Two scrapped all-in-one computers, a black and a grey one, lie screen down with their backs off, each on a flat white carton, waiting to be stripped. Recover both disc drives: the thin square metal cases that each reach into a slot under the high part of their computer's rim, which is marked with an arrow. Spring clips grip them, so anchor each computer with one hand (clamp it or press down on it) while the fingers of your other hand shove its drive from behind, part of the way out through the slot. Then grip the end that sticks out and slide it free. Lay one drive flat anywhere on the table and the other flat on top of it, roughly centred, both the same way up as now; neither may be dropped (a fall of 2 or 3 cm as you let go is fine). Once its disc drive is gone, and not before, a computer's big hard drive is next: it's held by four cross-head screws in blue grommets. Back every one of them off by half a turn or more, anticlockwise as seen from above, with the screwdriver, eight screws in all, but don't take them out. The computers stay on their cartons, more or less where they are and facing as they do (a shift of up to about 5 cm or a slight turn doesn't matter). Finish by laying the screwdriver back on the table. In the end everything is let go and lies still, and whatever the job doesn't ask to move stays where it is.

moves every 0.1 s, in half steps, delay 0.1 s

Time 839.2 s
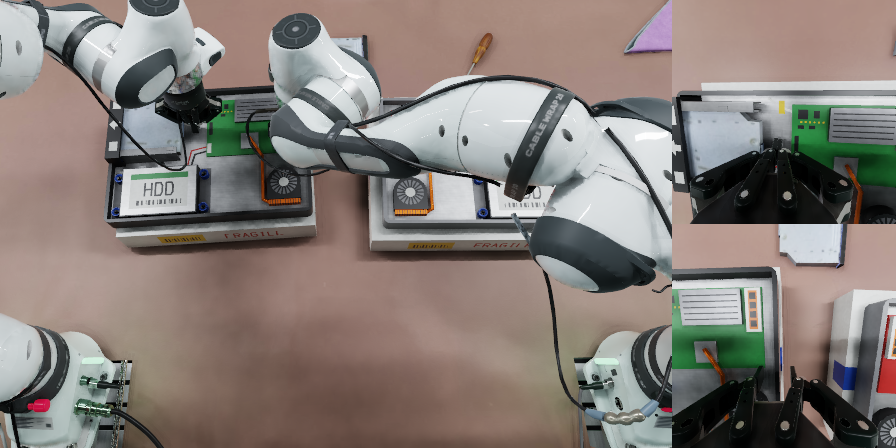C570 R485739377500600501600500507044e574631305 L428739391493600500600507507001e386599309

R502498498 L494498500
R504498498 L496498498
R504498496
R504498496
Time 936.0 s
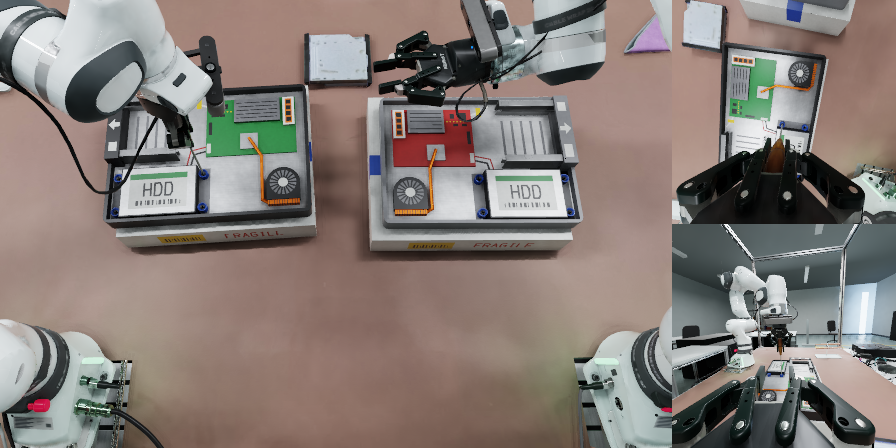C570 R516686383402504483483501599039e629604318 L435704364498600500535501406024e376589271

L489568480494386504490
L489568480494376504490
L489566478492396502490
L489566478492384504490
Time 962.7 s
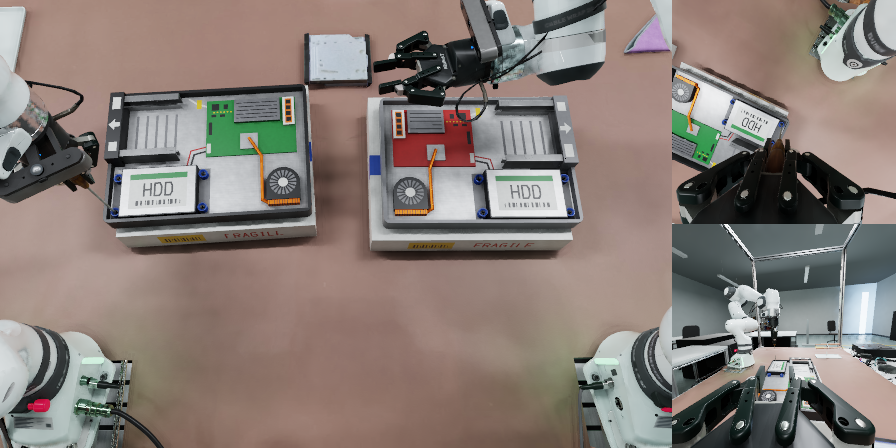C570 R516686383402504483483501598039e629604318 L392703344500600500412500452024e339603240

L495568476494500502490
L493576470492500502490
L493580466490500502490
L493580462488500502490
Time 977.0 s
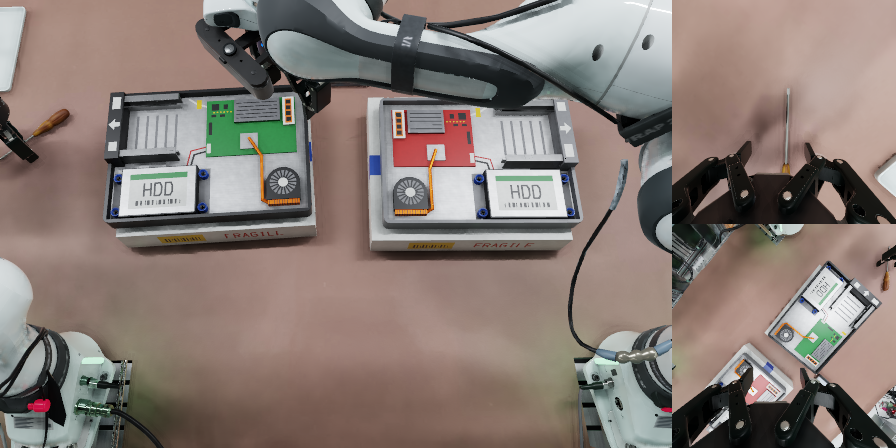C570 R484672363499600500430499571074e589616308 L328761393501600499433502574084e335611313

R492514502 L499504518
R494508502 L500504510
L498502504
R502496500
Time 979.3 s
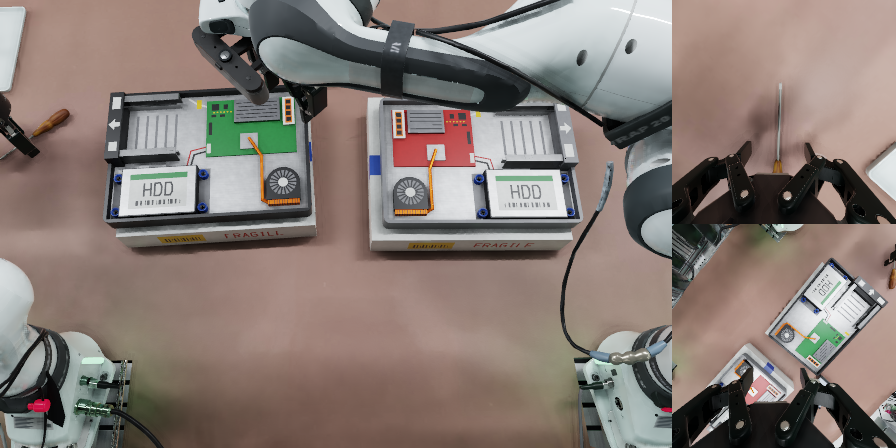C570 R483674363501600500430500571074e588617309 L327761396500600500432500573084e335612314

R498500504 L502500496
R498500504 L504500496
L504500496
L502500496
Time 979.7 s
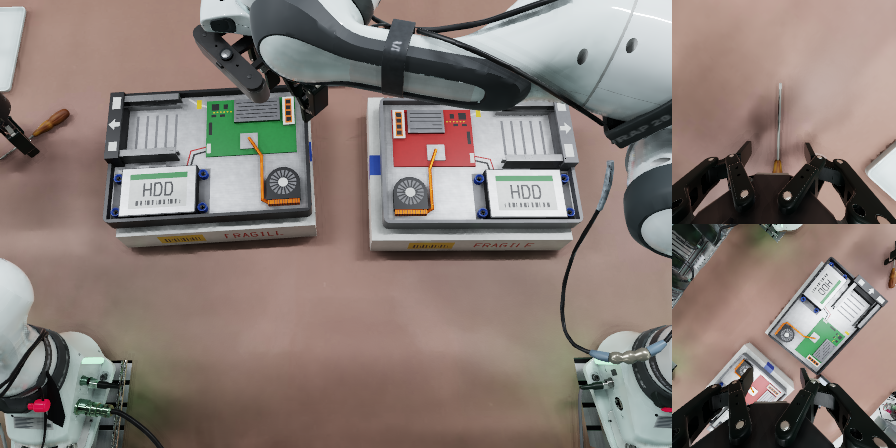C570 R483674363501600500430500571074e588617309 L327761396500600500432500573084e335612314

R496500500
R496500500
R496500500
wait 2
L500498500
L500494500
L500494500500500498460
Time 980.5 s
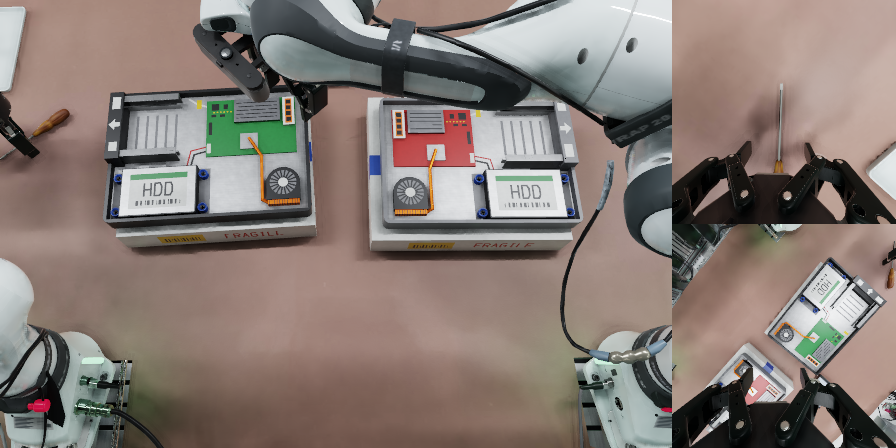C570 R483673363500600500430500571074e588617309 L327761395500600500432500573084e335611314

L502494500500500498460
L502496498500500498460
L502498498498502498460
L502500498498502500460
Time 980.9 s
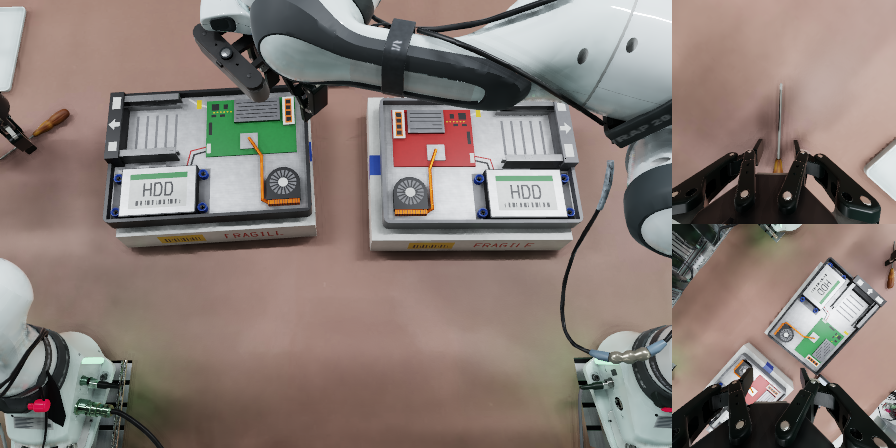C570 R483673363500600500430500571074e588617309 L327760395501600500431500573044e335611313

L502500498498502500460
L502500498498502500472
L502500498498502500488
hold
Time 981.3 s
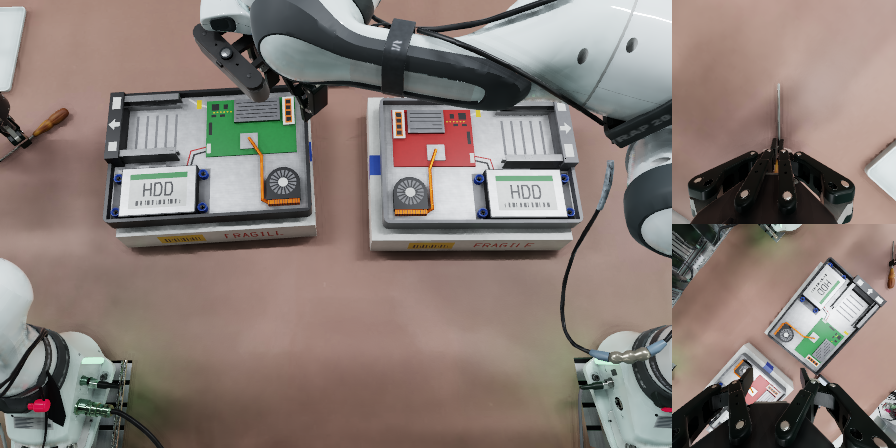C570 R483673363500600500430500571074e588617309 L327761395501600500432500573004e335611313

hold
hold
hold
hold
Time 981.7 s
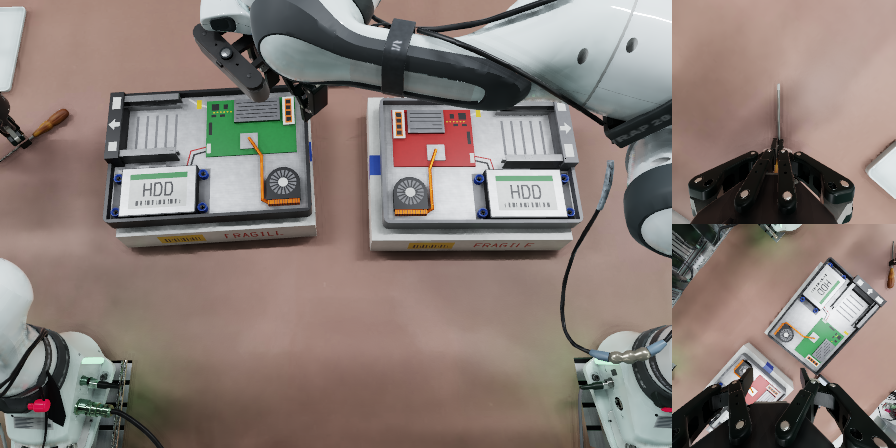C570 R483673363500600500430500571074e588617309 L327760395500600500432501573004e335611313

hold
hold
L518454499500506488497
L534408495499514478497
L544366493501520472497
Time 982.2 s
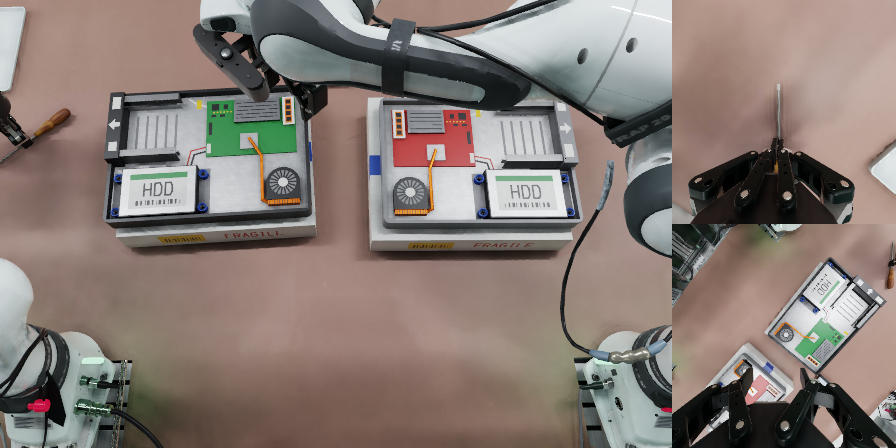C570 R483673363500600500430500571074e588617309 L331757395506600498434505575004e336609310

L540342487503522472497
L537338481503522472497
L537342477501522472497
L545350475501524470497e582446443
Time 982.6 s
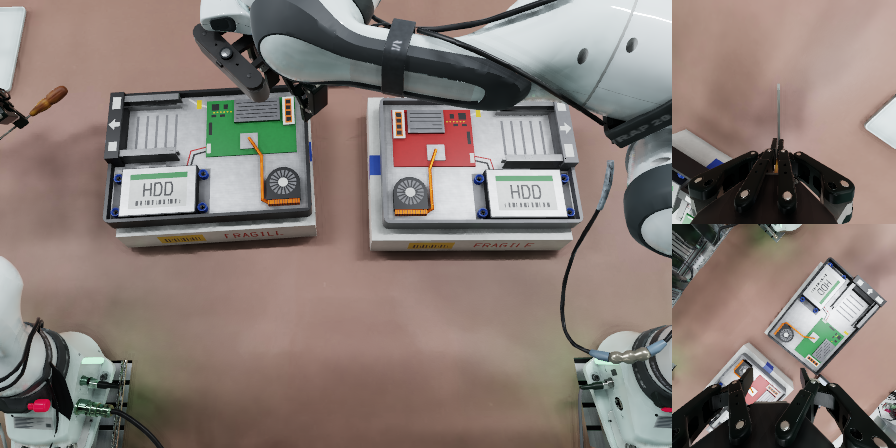C570 R483673363500600500430500571074e588617309 L340733394523597496446516583004e343601301

L549352480503524470497e585454455
L560358484505526466497
L567362482505526466497
L579378478503528462497
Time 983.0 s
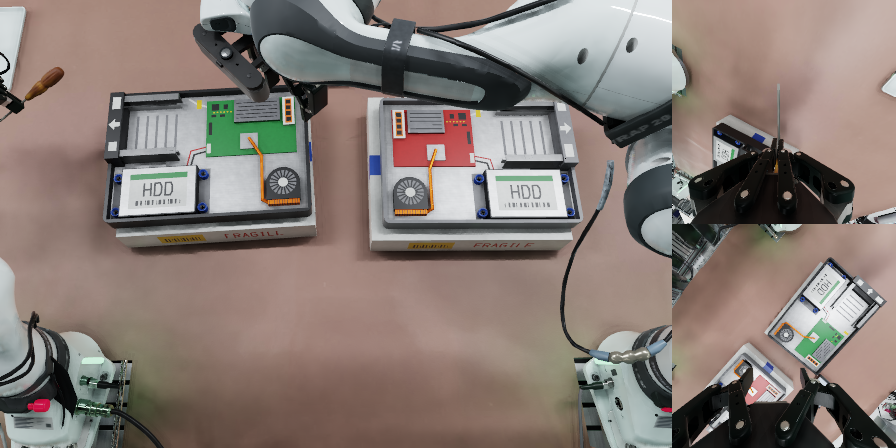C570 R483673363500600500430500571074e588617309 L353713389541591491463526589004e354594295

L587394475503528460497
L583420477505524464497
L575440480505520468497e526494495
L567454482505518472497
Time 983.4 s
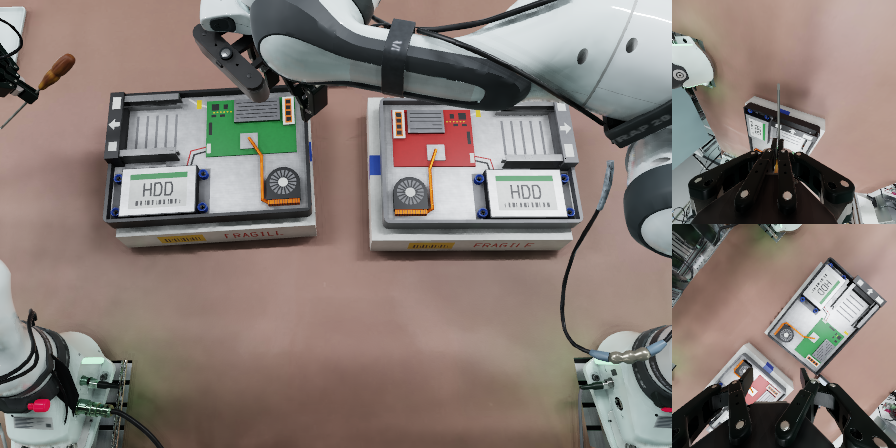C570 R483673363500600500430500571074e588617309 L370700384557580483483532593004e361592293

L540470489505512480497
L540478489505510482497
L548484485503510480497
L561486480503514476497
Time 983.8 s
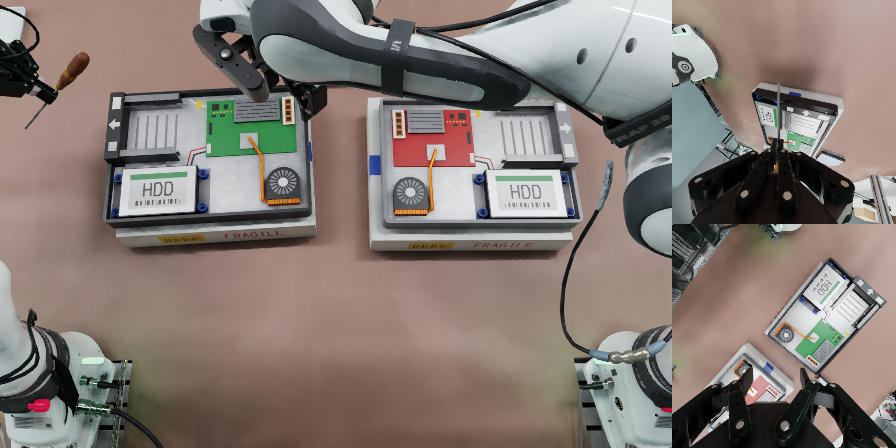C570 R483674363500600500430500571074e588617309 L380696380565573478495533594004e363592293

L550490484503510482497
L554494486503510482497
L560494486503512480497
L569496482503514476497
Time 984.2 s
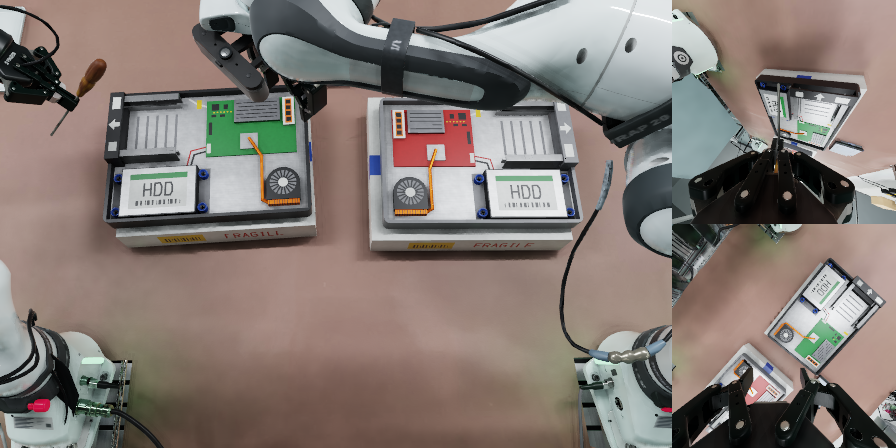C570 R483673363500600500430500571074e588617309 L391695376570566472506533594004e364592293

L556496488503510480497
L560496490503510478497e484506512
L566492490503512474497
L576492488503514470497
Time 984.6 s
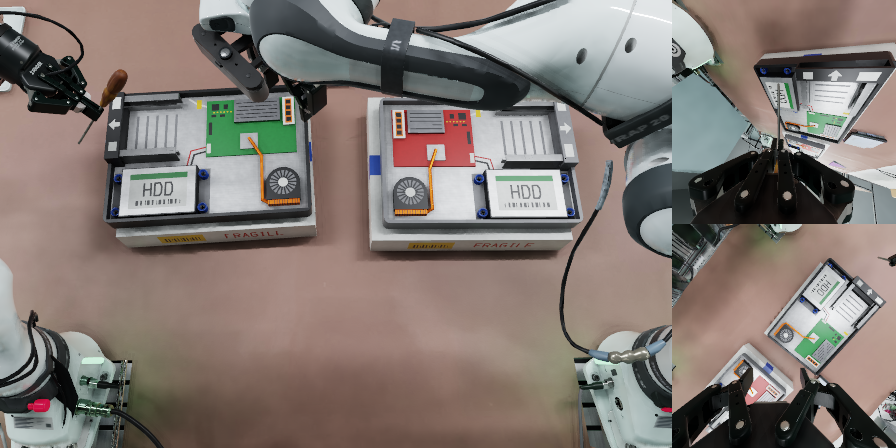C570 R483673363500600500430500571074e588617309 L402695371573559466517532593004e365592294

L560494492501510474497
L560494492501510472497
L564494492499512470497
L576492492499514468497
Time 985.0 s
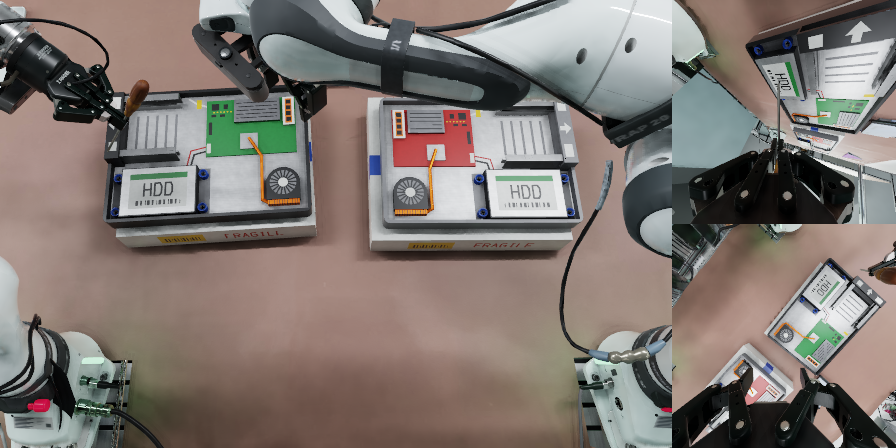C570 R483673363500600500430500571074e588617309 L413696366576552460528530591004e363593295

L566492498499510470497e441522536
L570492500501510470497e439526540
L572496498501510470497
L578498496501512468497
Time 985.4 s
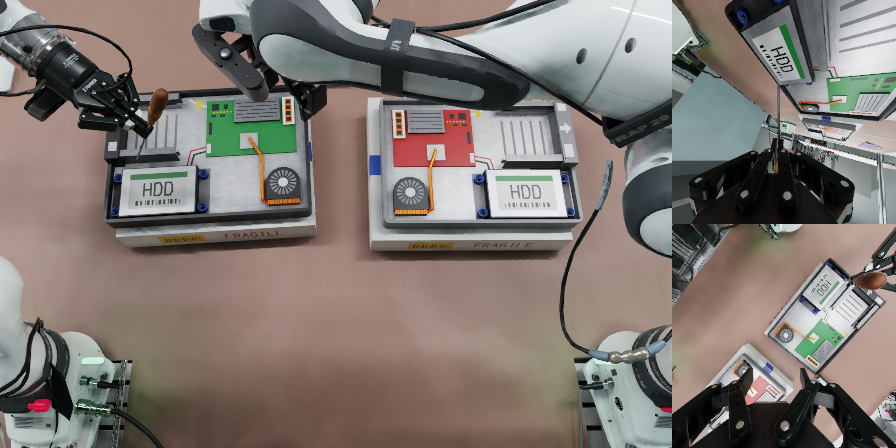C570 R483673363500600500430500571074e588617309 L424694361577542452540527588004e359595299

L564500504501508474497
L570500504499508472497
L576498504499508470497
L586498499499510468497
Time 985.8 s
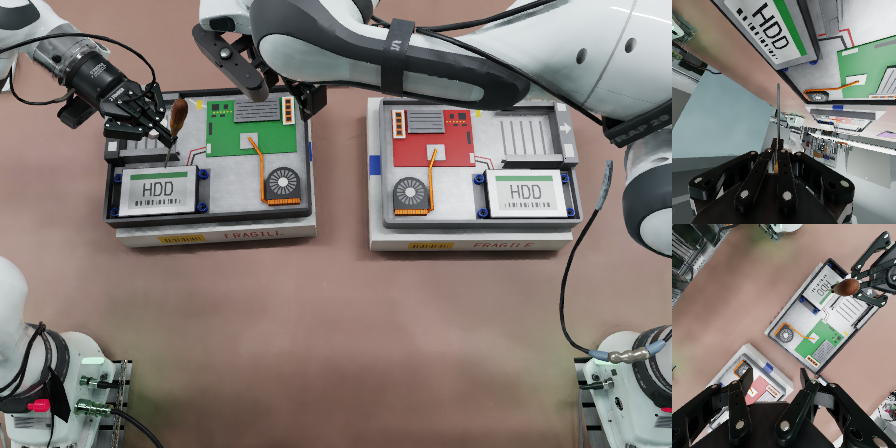C570 R483673363500600500430500571074e588617309 L435695357577533445550522584004e355598305

L572498508501506472497e452548562
L576496508499506470497e456554567
L578494510499508470497
L584496507499510468497
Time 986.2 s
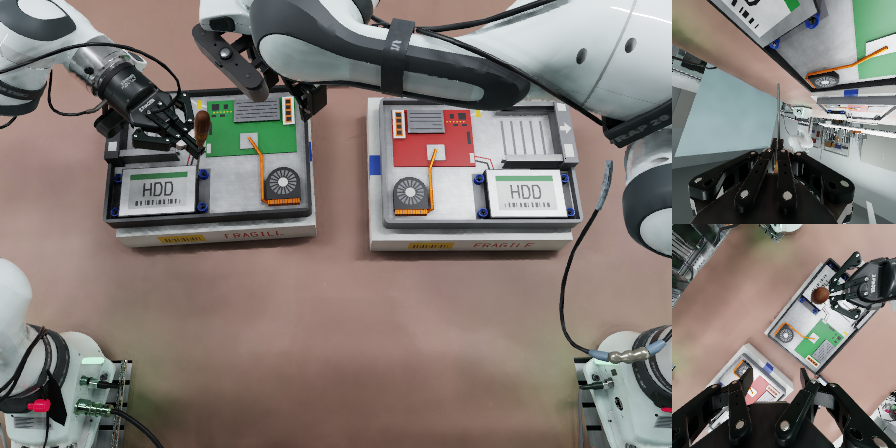C570 R483673363500600500430500571074e588617309 L447695351576524439559516579004e351603312

L571498516499506472497
L575498516499506472497
L579498516497508470497
L586498513497510468497
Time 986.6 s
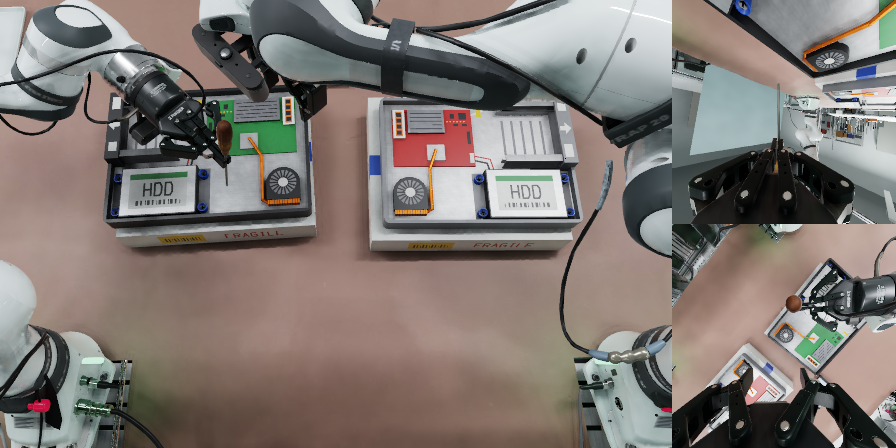C570 R483673363500600500430500571074e588617309 L458694347573515433566509574004e350609320

L573502520497506474497
L575500538497504478497
L576498556499502482497
L564498562500500486497e514568566
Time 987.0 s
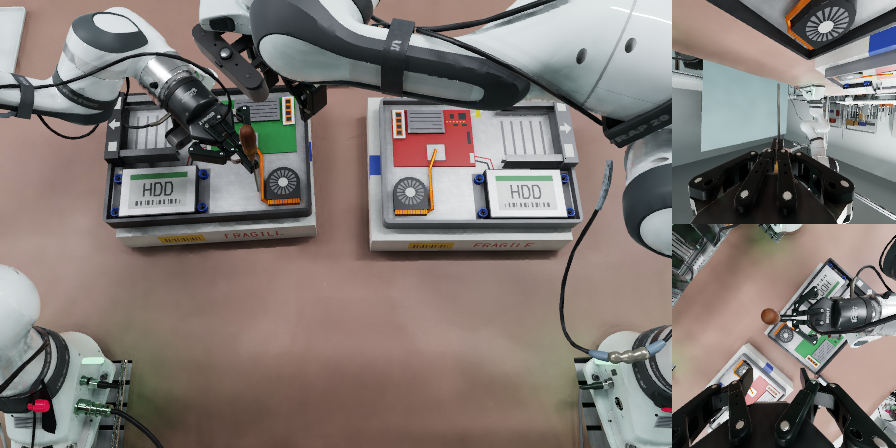C570 R483673363500600500430500571074e588617309 L470692346570506429571503570004e352616329

L562496574500498490497
L557498580
L549496581
L545486581496494500497
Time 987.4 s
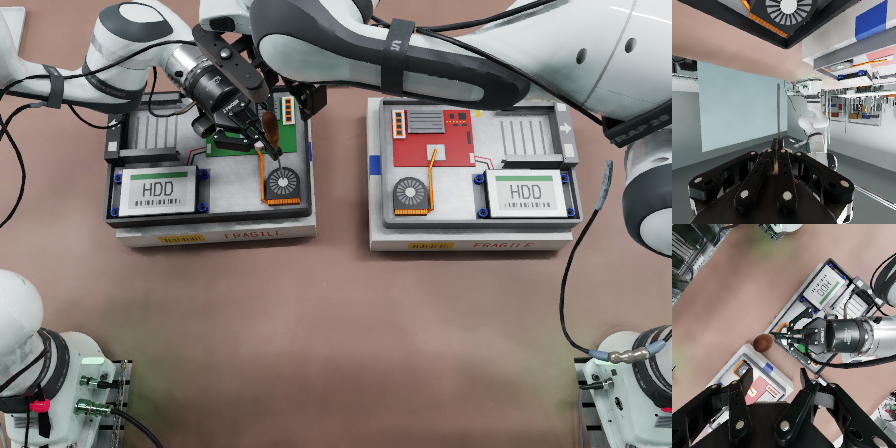C570 R483673363500600500430500571074e588617309 L479690352569505428573498569004e356621334

L540478577496494502497
L526470563496496502497
L514466550494496502497
L503476540494496502497
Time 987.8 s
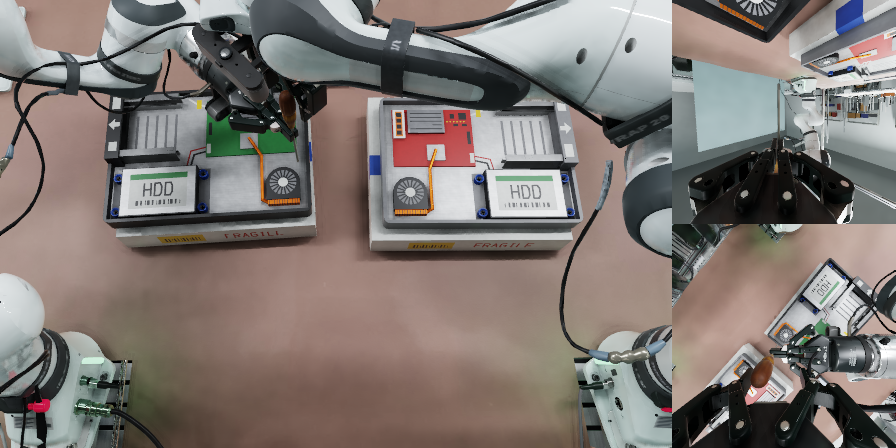C570 R483673363500600500430500571074e588617309 L484686357569505428572498569004e359623337

L497486534494496502497
L495494530494494502497
L495498528494494502497
L495498528494494502497
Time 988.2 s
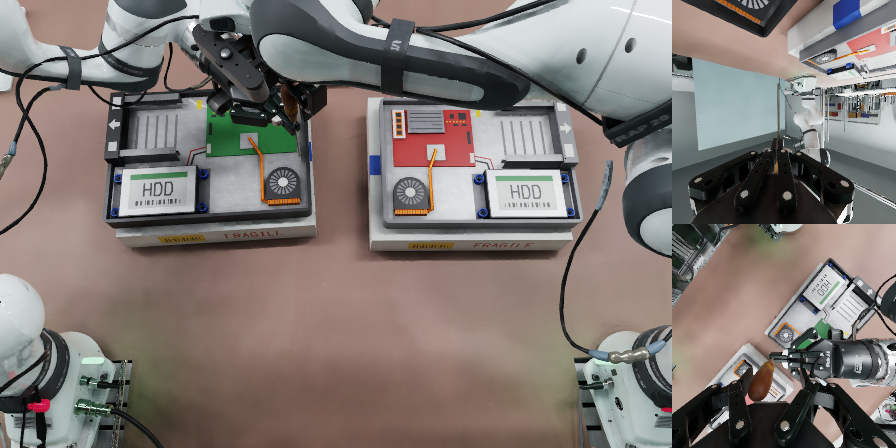C570 R483674363500600500430500571074e588617309 L484685358569505428573498569004e359623337

L495498528494494502497
L495498528496496500497
L495500522
L498502514
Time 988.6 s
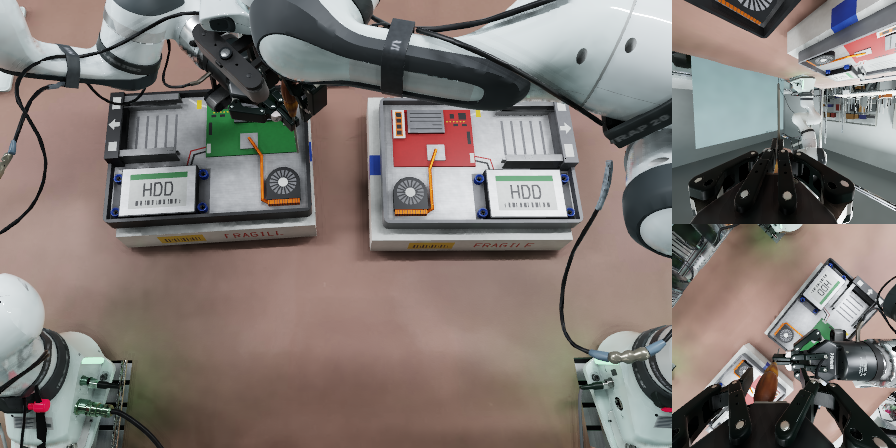C570 R483674363500600500430500571074e588617309 L484684361570505429571500570004e359624337

L500502504
hold
L502502496
L500502496
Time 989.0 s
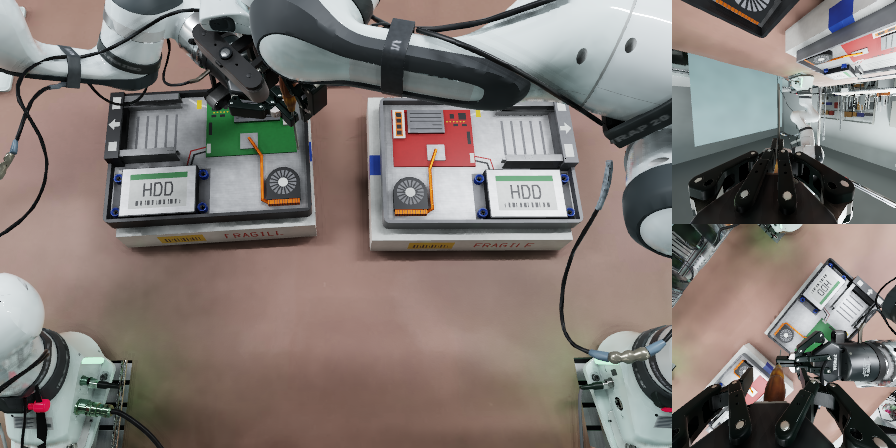C570 R483673363500600500430500571074e588617309 L484684361570502429571500570004e357626338

hold
hold
hold
hold
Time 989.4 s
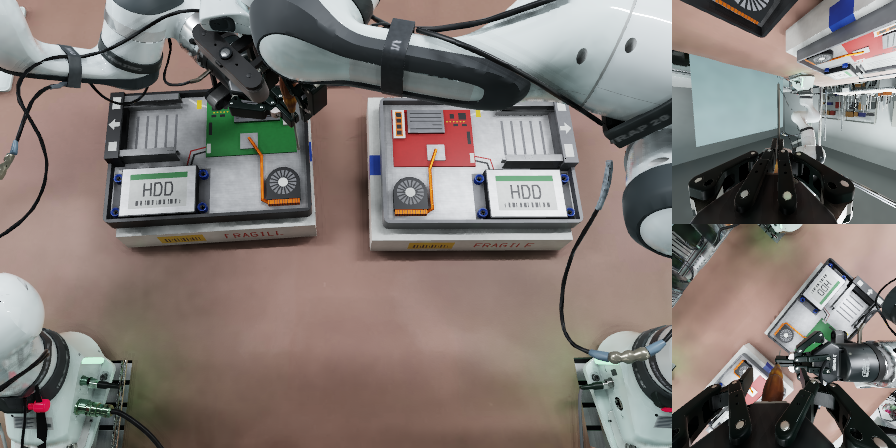C570 R483673363500600500430500571074e588617309 L484684361570503429571499570004e357626339

R504512502500500500462
R508522504500500500462
R508522504500500500464
R508520504500500500479
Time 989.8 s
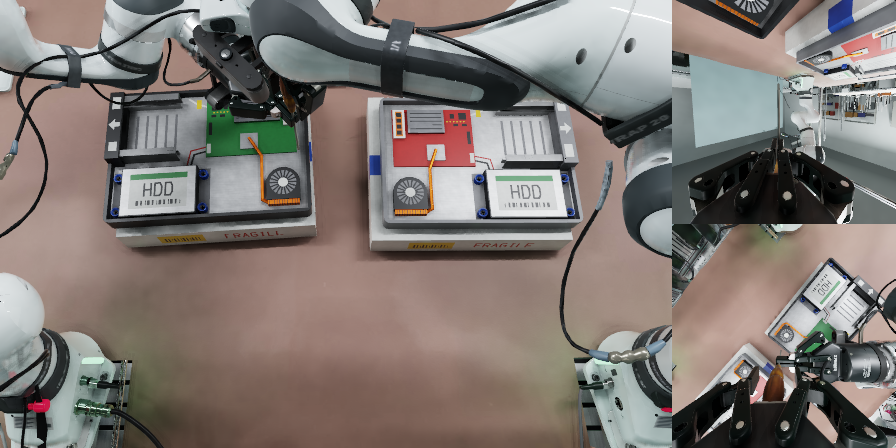C570 R483674363500600500430501571042e588617309 L484685362570504429571499570004e357626339

R506516504500500500494 L500498496
R506516504 L500496496
R506516504500500502463 L500496496
R506516504500500502463 L500496496
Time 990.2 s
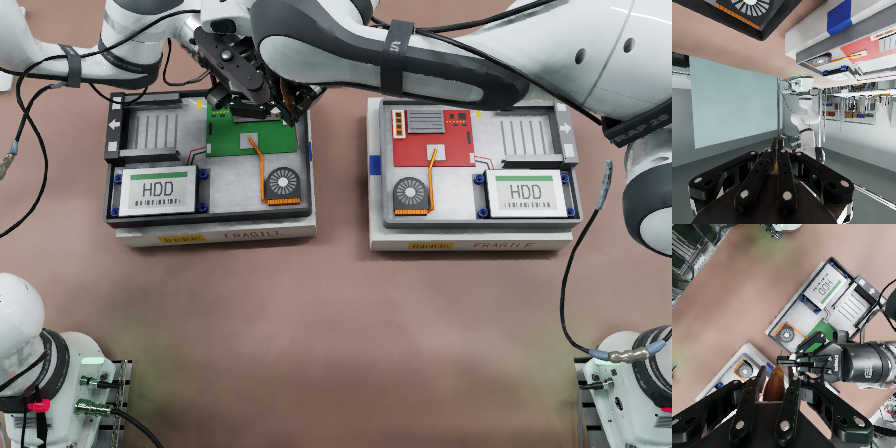C570 R483674363500600500430501571035e588617309 L484685362570504429571499570004e357626339

R506514504500500500465 L500496496
R508512502500500500476 L500494496
R508510502500500498476 L500492496
R508510502500500498476 L500492496
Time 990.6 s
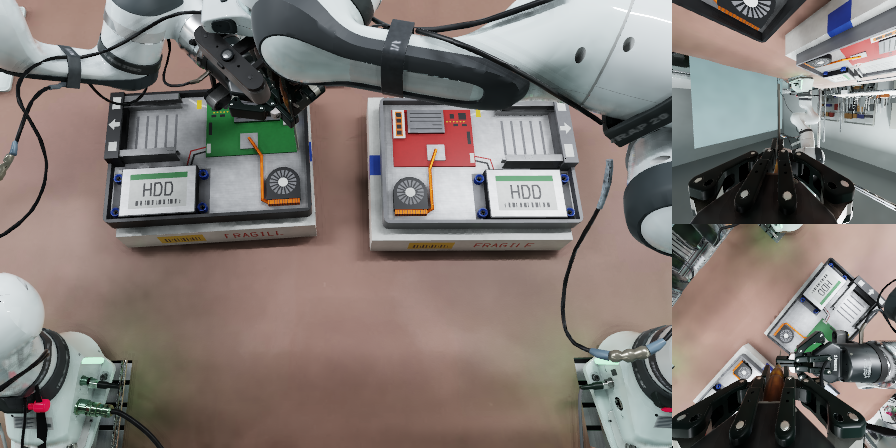C570 R483675364500600499429500571024e588617310 L483685362570505429571500570004e357626338

R508510502 L500492496
R508510502 L500492496
R508510502 L500492496
R508510502 L500492496
R508510502 L500492496498500498536
R508512502 L502492496498500498536
R508512502 L502492496498500498536
R506506504 L500508504500498502523
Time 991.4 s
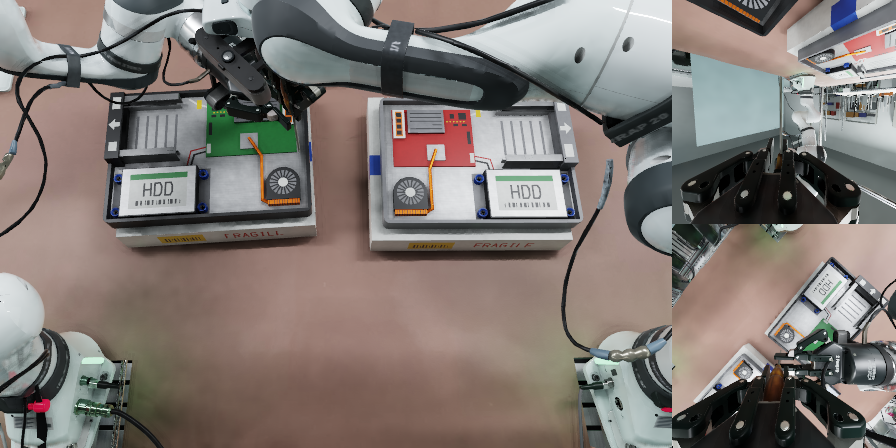C570 R484677363501600498430502571024e588617310 L484682360569502428572499569030e358625338

R500496504 L498518510502496504510
R498490502 L496522512
R498490500 L496522512
R498490500 L498520510
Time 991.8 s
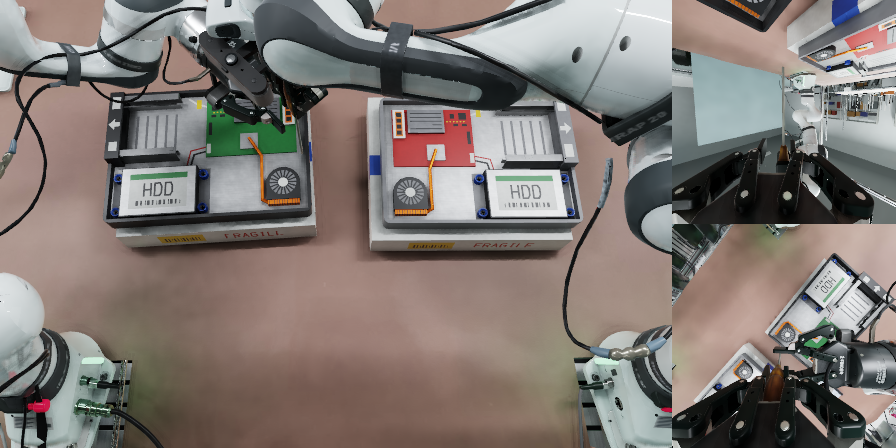C570 R484678364501600499430501571024e589617310 L483683360570503428572500570040e358625338

R500490500 L500514506
R502492498 L502508502
R502492498 L502502500
R502496498 L502502498
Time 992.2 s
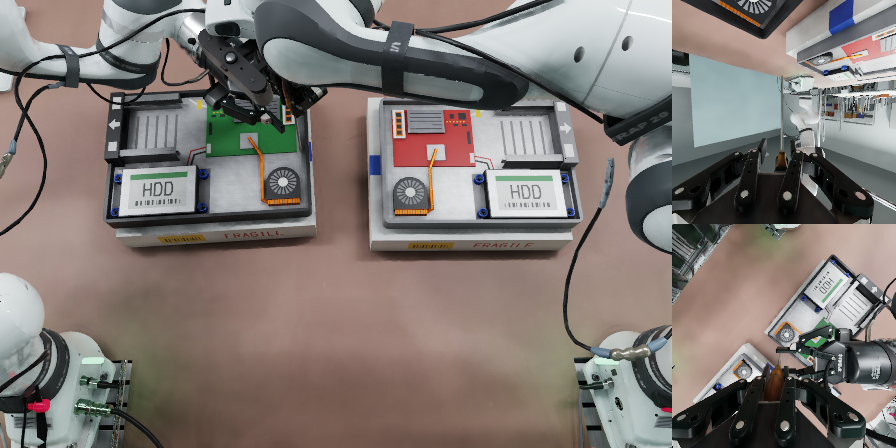C570 R484676364500600499430501571024e589617310 L483684361571504429571500571040e358625338

L483500519
L463498537
L442496558
L424492568
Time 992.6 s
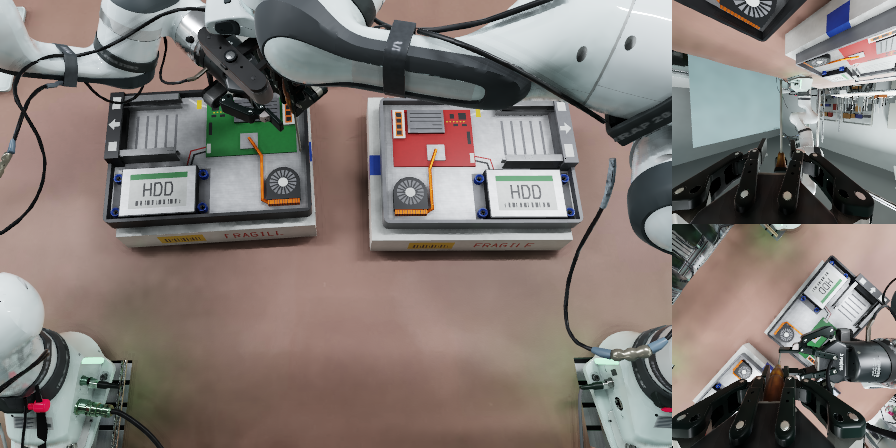C570 R484676364500600499430500571024e589617310 L481684365572505430570500572040e357625338

L436492554
R502504500500536500490 L436486552498506498500
R502502500500572500490 L436484550496506498500
R502502500502590500490 L435482548494506498500
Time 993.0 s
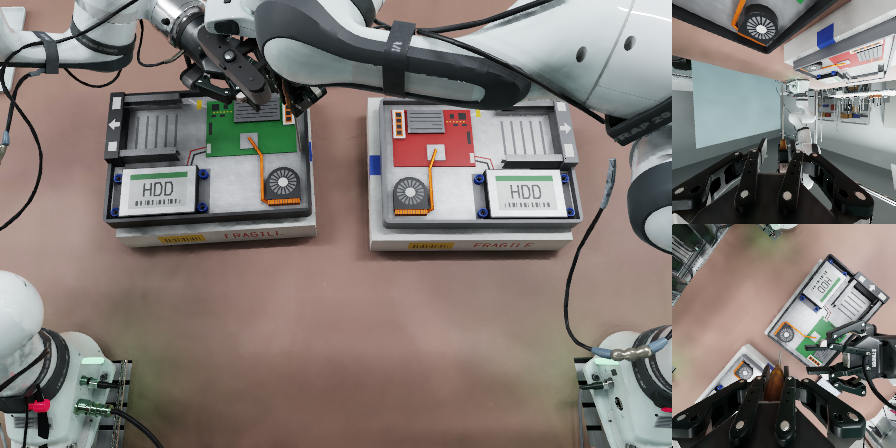C570 R484676364500600499439501579024e589617309 L471683373572506431569498572040e354626337

R500500500502600500490 L428480554494506498500
R498498500502606502490 L422480556494506498500
R498496498500606502490 L422480556494506498500
R498496498500624502490 L443488542494506498500
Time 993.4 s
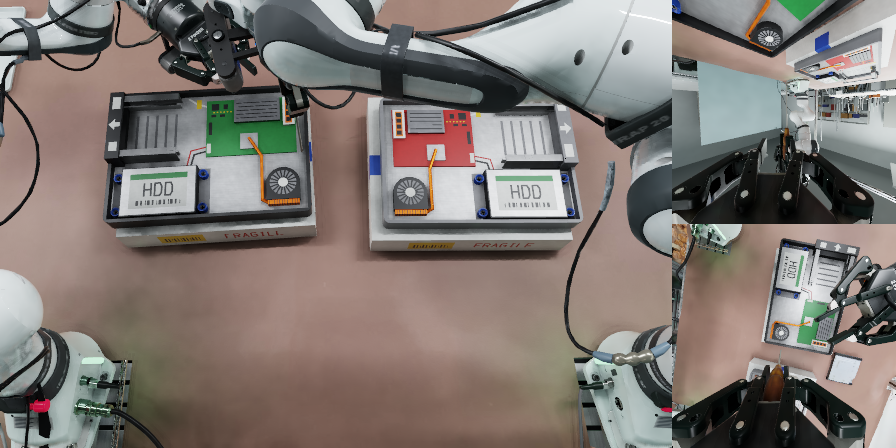C570 R484677364501600500486500599024e589616308 L461679380572506431569499572040e351627337

R498496500500640502490 L467496527494506498500
R498498500502654502490 L484502512494506498500
R496498500502654502490 L494504504494506498500e504522516
R498498498502616502490 L496504502496506498500
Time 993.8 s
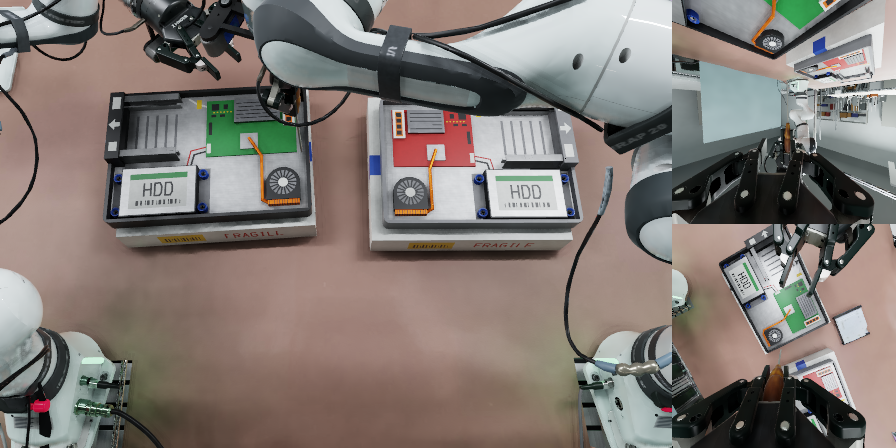C570 R484677364501600500555500584024e588615307 L457678383572505431569499572040e350628338

R498498498502618502490 L496504502496506500500
R498496498502630504490 L498504504496506500500
R496496498502644504490 L498506506
R496496498500610504490 L500504506
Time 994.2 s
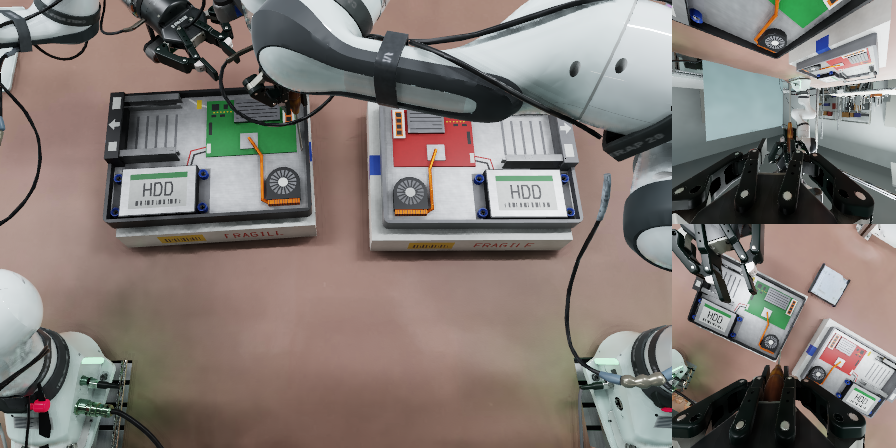C570 R484677363501600500594499535024e588615305 L456678383571504429571500571040e350629339

R496496498500616504490 L500502504
R526502491500592504490
R554508486500574502490
R581510477500556502490 L498498496
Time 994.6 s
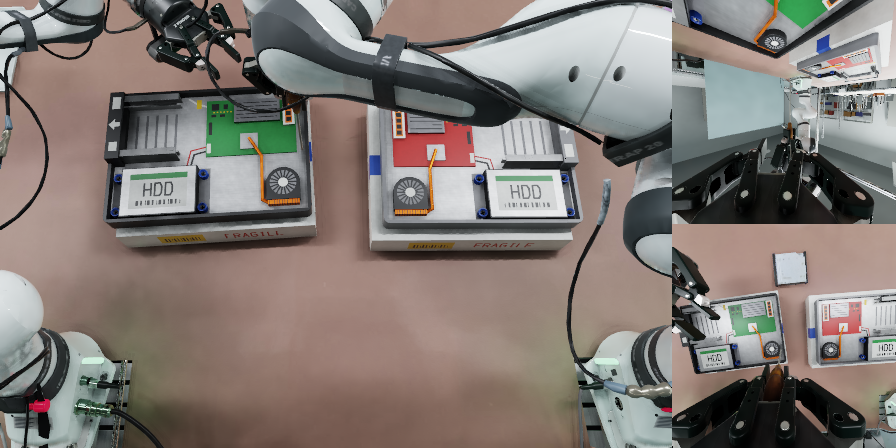C570 R486678363501600500599499487024e590612303 L457679384570503429571500570040e351631340

R571504478500536502490 L498498496
R579504474500534504490 L498500496
R583506471500534504490 L498500496
R593512469500538504490 L498498496
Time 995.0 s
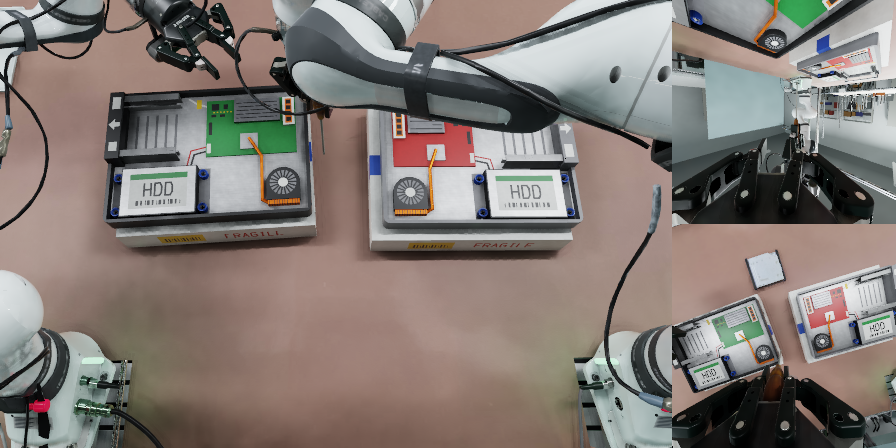C570 R496679361502600500596498471024e598604298 L457679384570503429571500570040e351631340

R571510476500530504490 L500498496
R575508476500532506490 L500498496
R577508476498534506490 L500498496
R587510475498538506490 L500498496
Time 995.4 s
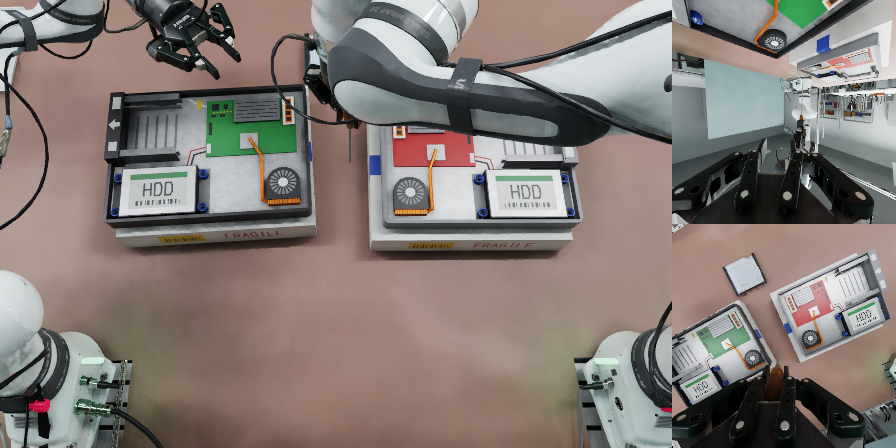C570 R508681358503600501591498458024e607598292 L457679384570503429571500570040e351631340

R565506482498530506490 L500500496
R569506480500530506490 L500500496
R571506478500534508490 L500502496
R583508475500538508490
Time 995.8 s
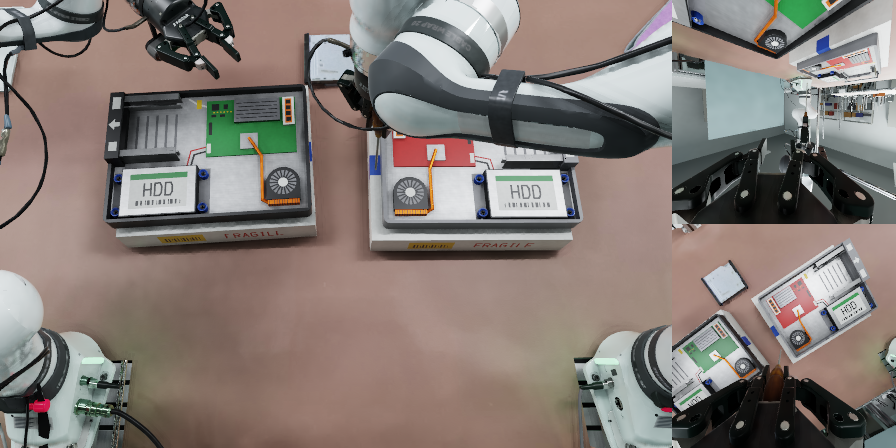C570 R519683355503600500584497446024e615594287 L457679383570504429571500570040e351631340

R563504482500530508490
R569502480500532508490
R571502480500534508490
R581504477500538508490
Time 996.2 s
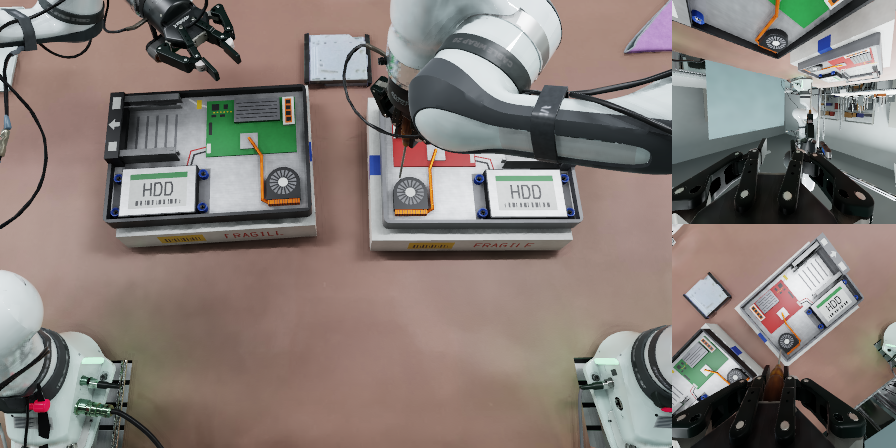C570 R530685352503600500575498434024e623591282 L457679383570504428572500570040e351630340

R560500484500530508490
R563500482500532508490
R567500482502534508490
R579504480502538508490
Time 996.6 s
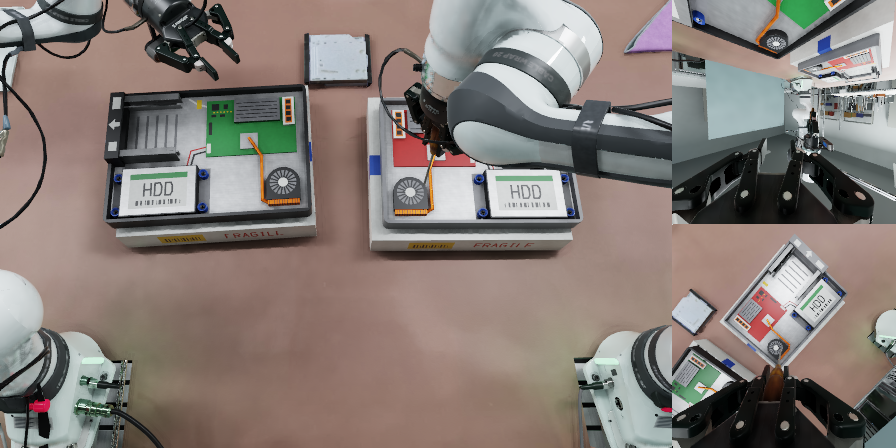C570 R541687350503600500565497424024e630590276 L456679383570504429571500570040e351630339

R560500484502530508490
R564498484502532508490
R568498484502534508490
R580500484502538508490
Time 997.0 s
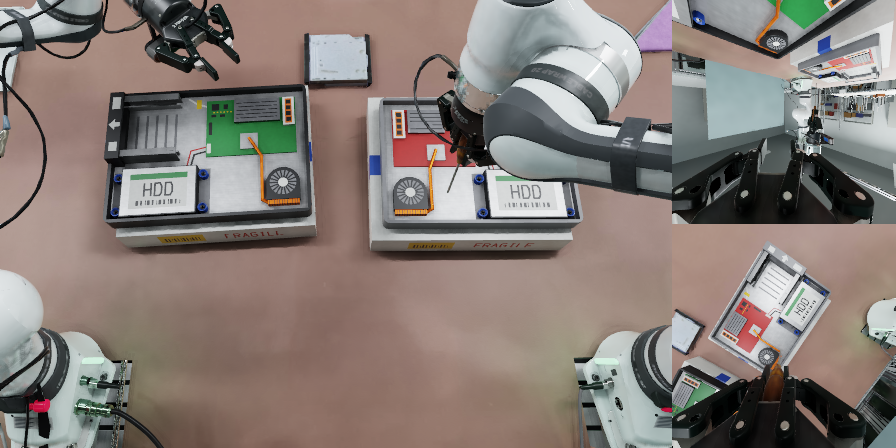C570 R552689347504600499554497416024e637590270 L456679383570504429571501570040e351630339

R560496488502530508490
R562496486502530508490
R558496486502530508490
R558496488502532508490
